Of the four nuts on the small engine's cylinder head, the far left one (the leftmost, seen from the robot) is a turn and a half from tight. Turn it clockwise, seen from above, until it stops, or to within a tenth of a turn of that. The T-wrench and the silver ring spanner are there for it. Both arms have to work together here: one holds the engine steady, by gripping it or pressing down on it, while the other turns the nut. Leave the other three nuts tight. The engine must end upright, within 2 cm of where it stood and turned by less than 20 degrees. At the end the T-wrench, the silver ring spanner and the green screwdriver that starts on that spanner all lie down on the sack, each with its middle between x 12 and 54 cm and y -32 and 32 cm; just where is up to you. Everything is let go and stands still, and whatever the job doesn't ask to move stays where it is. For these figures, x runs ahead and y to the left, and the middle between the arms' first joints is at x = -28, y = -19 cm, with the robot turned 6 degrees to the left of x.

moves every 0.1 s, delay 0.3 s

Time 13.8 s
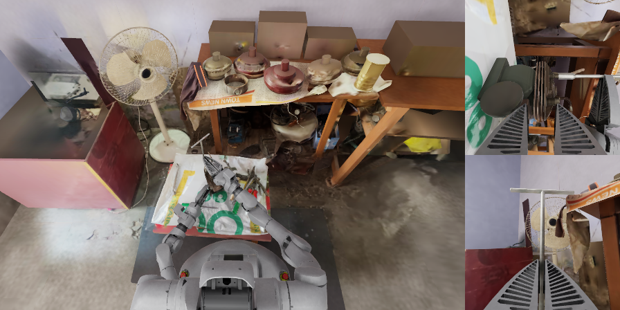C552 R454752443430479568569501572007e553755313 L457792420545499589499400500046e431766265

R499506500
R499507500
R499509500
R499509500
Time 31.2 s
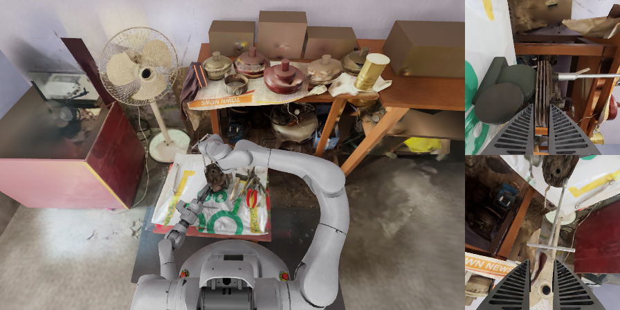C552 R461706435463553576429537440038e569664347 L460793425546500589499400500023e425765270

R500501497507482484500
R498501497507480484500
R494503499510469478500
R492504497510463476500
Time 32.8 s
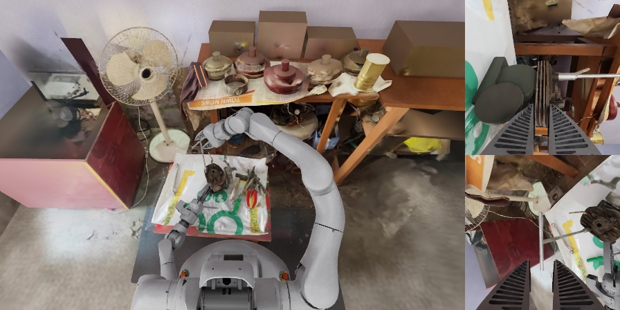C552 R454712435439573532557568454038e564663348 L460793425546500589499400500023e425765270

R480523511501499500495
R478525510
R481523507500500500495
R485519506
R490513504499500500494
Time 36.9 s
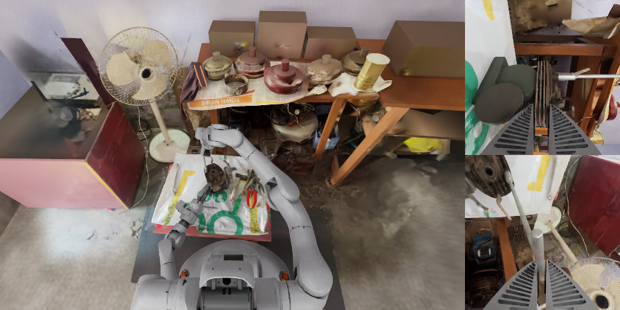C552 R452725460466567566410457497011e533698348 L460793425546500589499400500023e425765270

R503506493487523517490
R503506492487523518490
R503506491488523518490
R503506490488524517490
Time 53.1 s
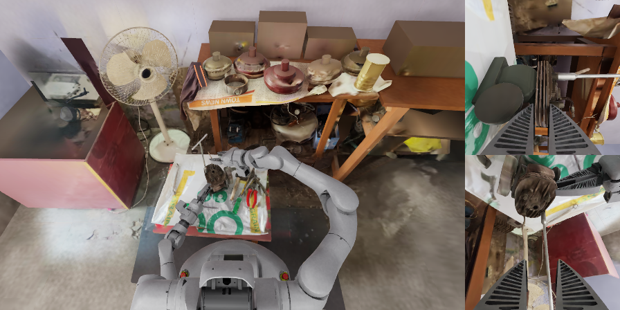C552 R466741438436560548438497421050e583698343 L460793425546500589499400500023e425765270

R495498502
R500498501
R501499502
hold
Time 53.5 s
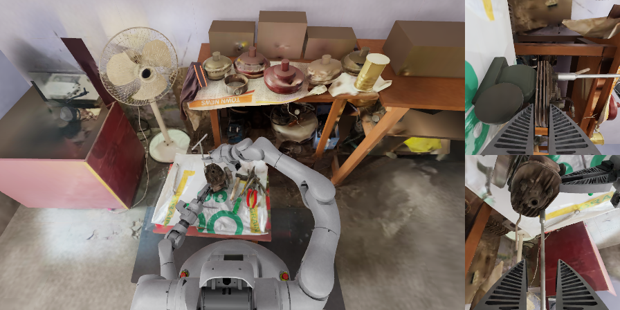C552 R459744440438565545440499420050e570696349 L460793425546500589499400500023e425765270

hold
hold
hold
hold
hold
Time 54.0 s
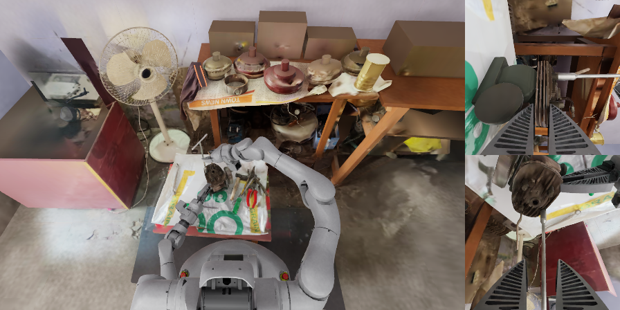C552 R459744441439565545440499420050e569696349 L460793425546500589499400500023e425765270

R491508504500499500492
R482517509500499500492
R480517508500499500485
R484514506500499500491
R490508504500500501489
R493505502500500501492
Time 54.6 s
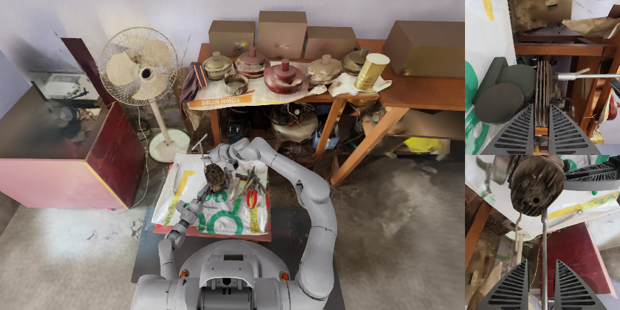C552 R455749444439565545441500419038e565697350 L460793425546500589499400500023e425765270

R497503501500500501469
R498502500500500500473
R499501500500500500493
R499501500500500500493
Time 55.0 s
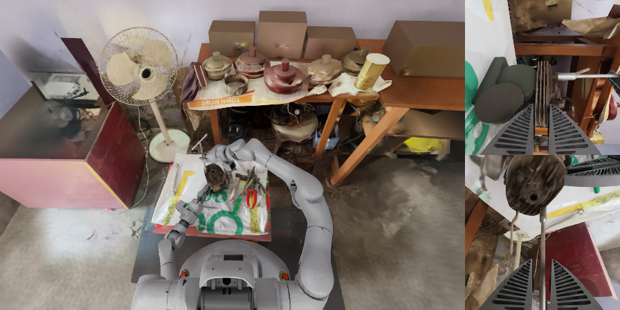C552 R452751445438565545441500419008e561698350 L460793425546500589499400500023e425765270

R500501500500500500493
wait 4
R500499500
R500496500
R500492500
R500488500
R499481500
R499475501
R498480501
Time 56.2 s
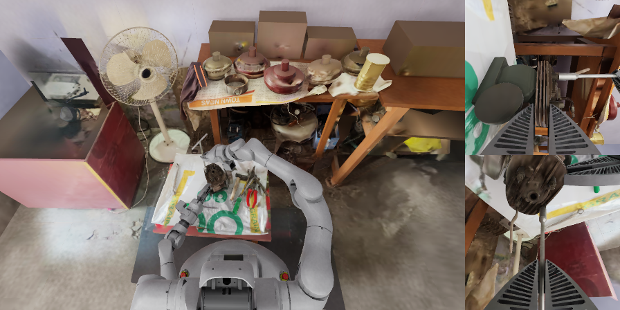C552 R452750445439565544442500419008e561697350 L460793425546500589499400500023e425765270

R497489501
R497494500
R498495500
R498495500
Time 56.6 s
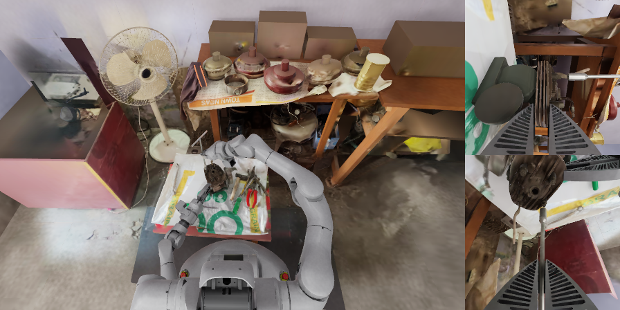C552 R452745445439565545441500419008e560694351 L460793425546500589499400500023e425765270

R498495499
R498496499
R499498500
hold
hold
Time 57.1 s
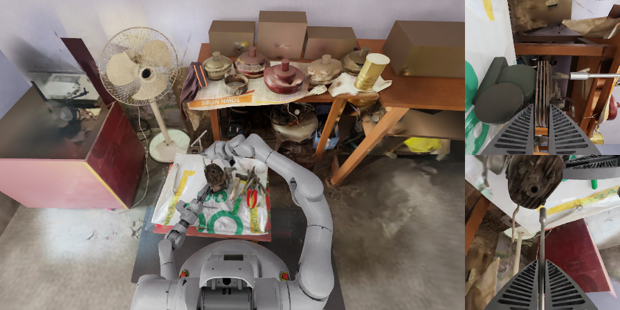C552 R451744445438565544442500419008e560693351 L460793425546500589499400500023e425765270

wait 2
R505486495496503503493 L500500500500500500519
R510472490492506505493 L500500500500500500519
R526478479481515510493 L500501500499500500517
R534489469474521514493 L498502501
R530506478482514508493 L499502500
R530514479481514507493 L493500488
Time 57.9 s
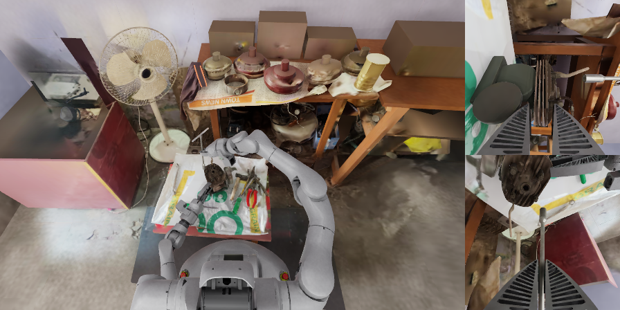C552 R454733440436564542434482427008e564693350 L460792425546500589499400500039e425765269

R520509482485512506493 L494500489
R528512479481516508493 L492504482
R532514467472523513493 L484497468500500500505
R541523466468527513493e543533470 L478493456500500500505
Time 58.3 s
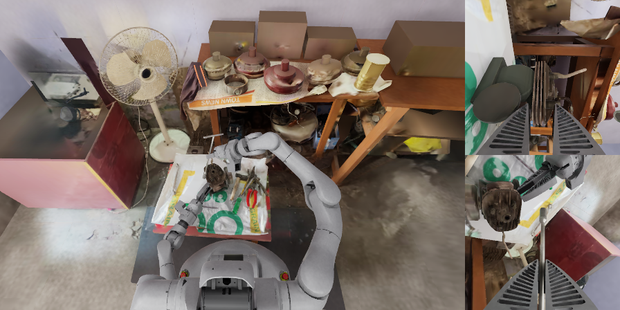C552 R465735430437567538425457451008e575699346 L458792423546500589499400500040e425765266

R539530467467527512493e539532467 L479488453499500501508
R535538465466527511493 L480484454498501501506
R531541467466528509493 L482478457499501500510
R529543468466528508493 L484474460499501501509
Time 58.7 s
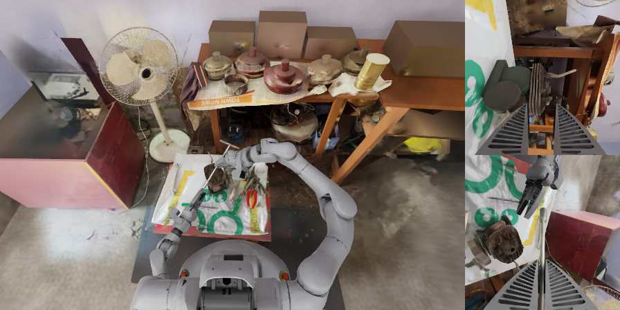C552 R478739416434569530428430503008e589708337 L450787409546499589499400499046e424763254

R525547470466528507493 L490481472499500501508
R523551471466528506493 L496489482499500501505
R518556472467529506493 L498496491
R516560473468529505493 L499500496
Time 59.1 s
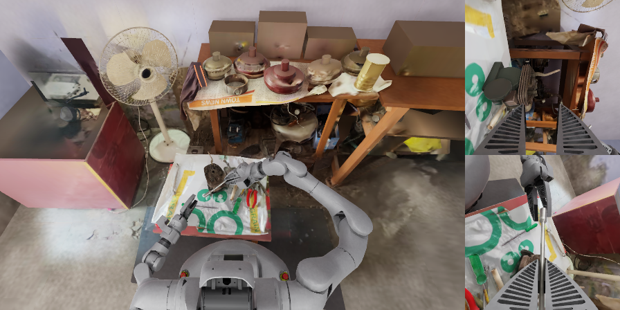C552 R488754402434572521451438561008e600716325 L443776394546499589499400499057e423760242

R514565474470526503493 L500502499
R512567477473523502493 L500502499
R509568480478519502493e492530482 L500502499
R508569483482516501493e489532482 L500502499e495498498
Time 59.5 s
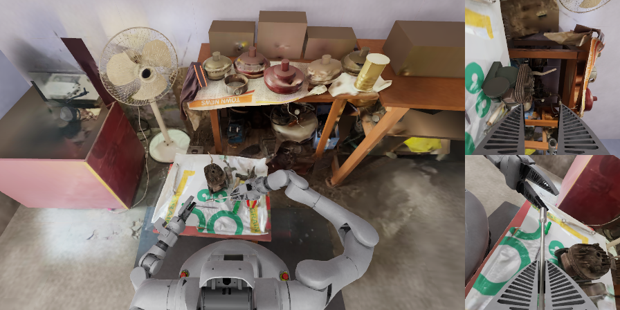C552 R494777392435575514488472595008e603723316 L443775392546499589499400500058e423758238

R504572482486511501493 Le495498498
R502570487490507500493
R500552490495503500493
R498534494
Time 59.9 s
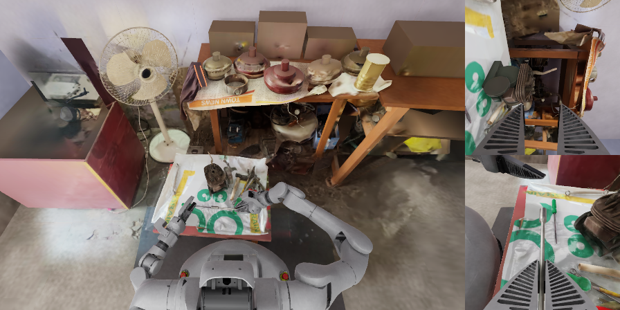C552 R498803386436576510512497599008e601733310 L443775392546500589499400500058e423758238

R498522496
R499518496
R499513497
R500510497
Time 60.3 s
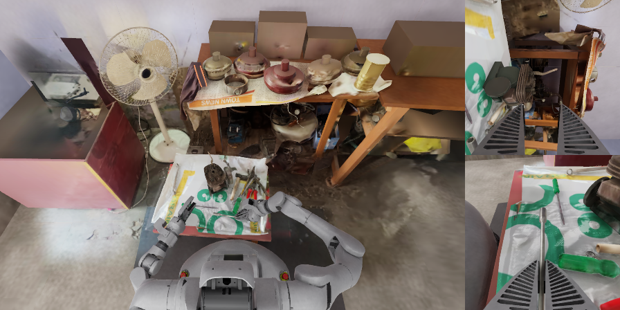C552 R498818385436576509515501599008e598738307 L442775392546500589500400500058e422758238

R500506497
R500505497
R499504497e497505497
R499504497
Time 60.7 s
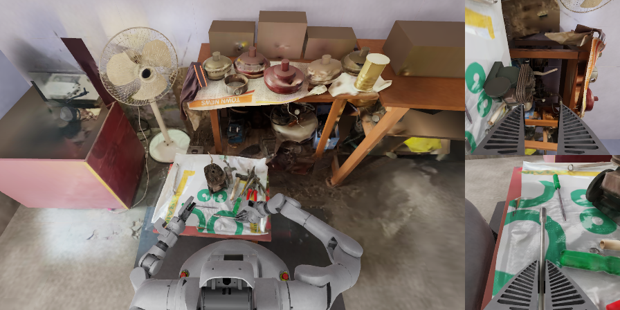C552 R498820385436576509515501599008e597740307 L442775392546500589500400500058e422758238

R499504495
R500504496
R500503498
hold
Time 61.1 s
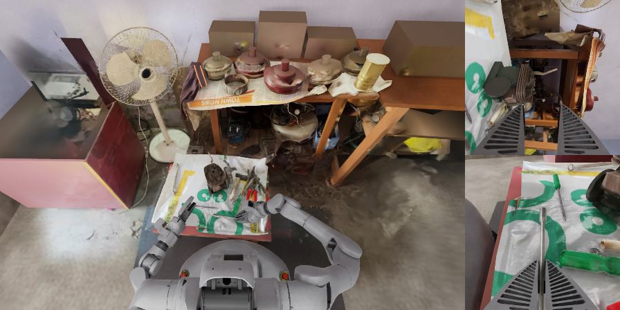C552 R497821385436576509515501599008e596741306 L443775392546500589500400500058e422758238

hold
R500500499500500500519
R500500500500500500519
R500499501500500500516
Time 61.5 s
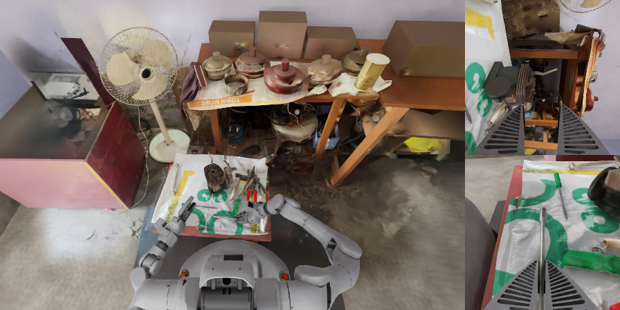C552 R497822384436577508514501599008e596741306 L443775392546500589500400500058e422758238

R501499501500500500506
hold
hold
hold
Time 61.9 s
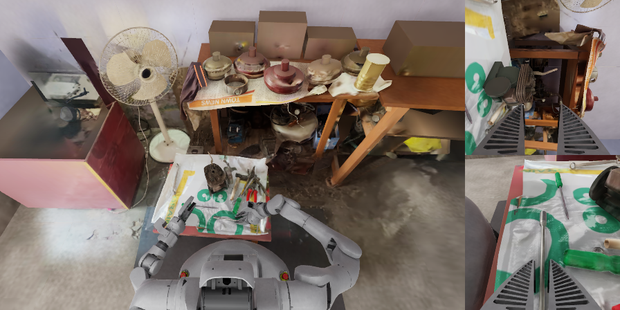C552 R497822384436577508514501599022e597740306 L443775392546500589500400500058e422758238

R506486500500500500505
R511471499500500500505
R514454498500500500514
R516444497500500500513
R514440499500500499522
R512440499500500499519
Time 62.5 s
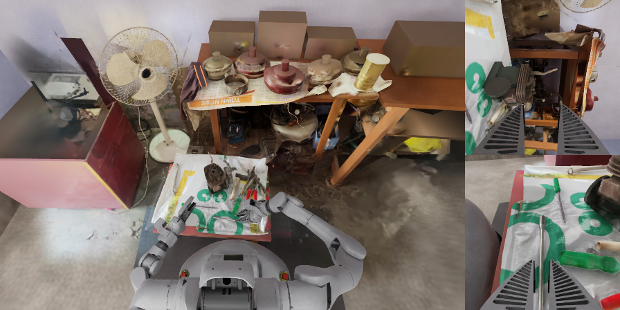C552 R501811383436576508514502599028e600736306 L443775392546500589500400500058e422758238

R507454500501500500517e507487504
R505472500501500500511e502495502
R501492495499500500507
R499499497
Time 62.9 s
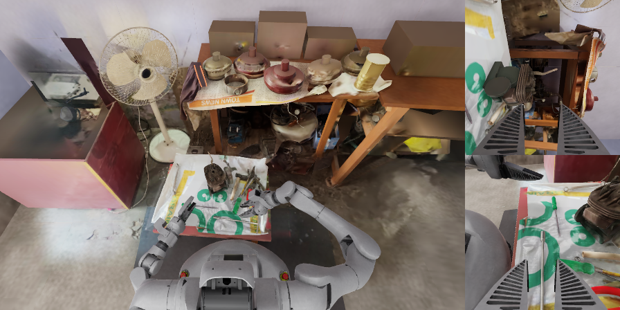C552 R505787384436576509515500599050e606728308 L443775392546500589500400500058e422758238

R499500497
R499500497
R499500498
R499500498
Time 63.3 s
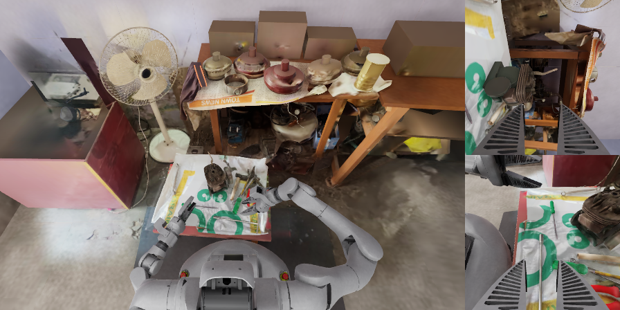C552 R506785384436577509515501599052e606728308 L443775392546500589500400500058e422758238

hold
hold
hold
hold
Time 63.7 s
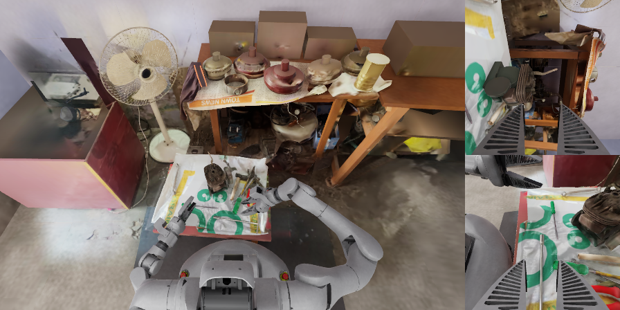C552 R506785383436576509515501599052e606728308 L443775392546500589500400500058e422758238

hold
hold
hold
hold
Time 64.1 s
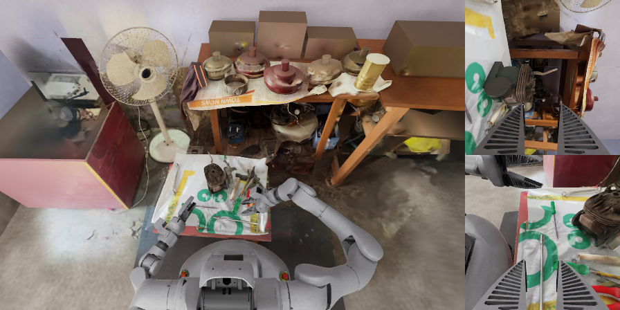C552 R506785383436576509515501599052e606728308 L443775392546500589500400500058e422758238

hold
hold
hold
hold
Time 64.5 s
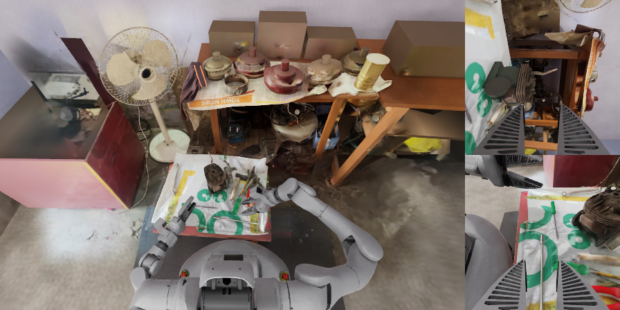C552 R506785383436576509515501599053e606728308 L443775392546500589500400500058e422758238

hold
hold
hold
hold
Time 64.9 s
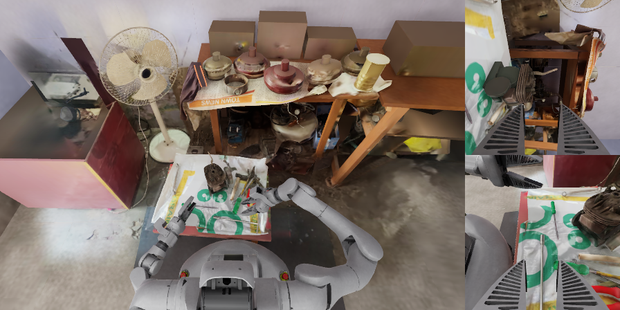C552 R506785383436576509515501599053e606728308 L443775392546500589500400500058e422758238

done
